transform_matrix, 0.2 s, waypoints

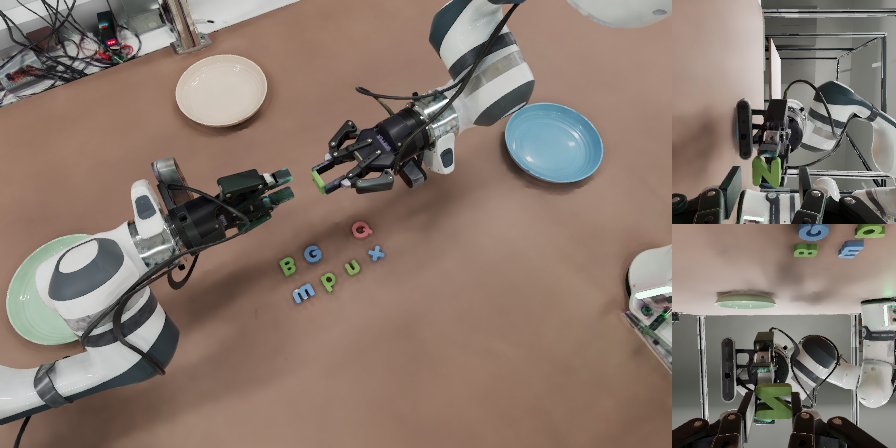R 405 -51 175, -3 100 -8, -100 -3 0, 31. L 419 12 182, 3 -100 -3, 0 -3 100, 47. Camera 89 106 759, 37 -21 -91, -48 -88 1
right matrix: 0.000 -0.999 -0.034 0.405 -0.075 -0.034 0.997 -0.051 -0.997 0.003 -0.075 0.175; gripper: 0.031
left matrix: 0.999 0.000 0.033 0.419 0.033 -0.034 -0.999 0.012 0.001 0.999 -0.034 0.182; gripper: 0.047

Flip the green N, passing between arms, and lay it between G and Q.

right matrix: -0.009 -1.000 -0.015 0.411 0.002 -0.015 1.000 -0.034 -1.000 0.009 0.002 0.201; gripper: 0.000
left matrix: 1.000 -0.002 0.015 0.411 0.015 0.002 -1.000 0.016 0.002 1.000 0.002 0.202
